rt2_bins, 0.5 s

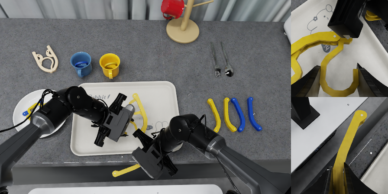R 142 -54 45, -22 45 -86, 72 67 17, 12. L 248 -2 80, -2 -60 -80, -83 46 -32, 46. Camera 12 -16 745, 45 -7 -89, -5 -100 6

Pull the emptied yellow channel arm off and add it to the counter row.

0 127 127 127 128 128 127 255 129 129 128 128 127 129 250
